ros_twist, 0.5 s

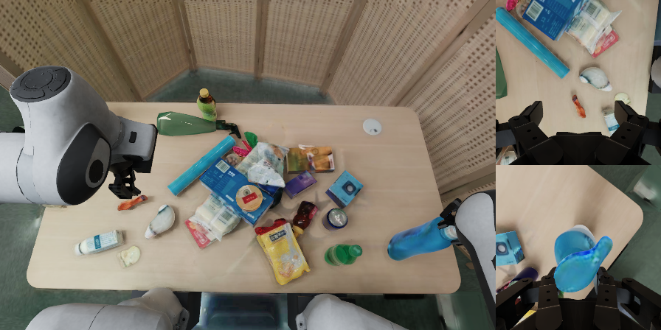R 228 -491 270, -1 0 -100, -81 -58 0, 34. L 330 252 324, 0 0 -100, -100 0 0, 85. Camera 119 -13 920, 37 2 -93, 4 -100 0

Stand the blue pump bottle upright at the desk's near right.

right_twist: {linear: {x: -0.028, y: -0.003, z: -0.024}, angular: {x: 0.01, y: -0.01, z: -0.07}}
right_gripper: {position: 0.000}
left_twist: {linear: {x: 0.000, y: 0.000, z: 0.000}, angular: {x: 0.00, y: 0.00, z: 0.00}}
left_gripper: {position: 0.085}
